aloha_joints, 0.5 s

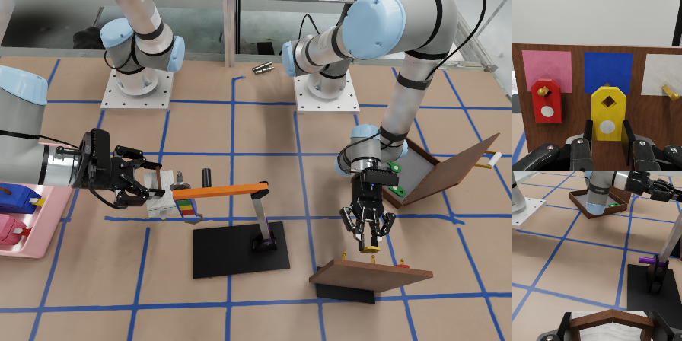R joints 76 -73 95 -80 -42 -133, 546 -167 243, -17 80 -57, 97 23 3, 71. L joints -73 -133 -121 65 66 3, 694 327 177, 98 -14 -15, -14 -99 0, 29. Camera 866 12 838, -50 7 -86, 3 100 6
[-1.279, -2.326, -2.115, 1.140, 1.146, 0.048, 0.33, 1.325, -1.282, 1.652, -1.394, -0.740, -2.324, 0.80]

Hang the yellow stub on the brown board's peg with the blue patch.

[-1.277, -2.329, -2.111, 1.149, 1.141, 0.046, 0.00, 1.341, -1.074, 1.482, -1.505, -0.596, -2.152, 0.35]
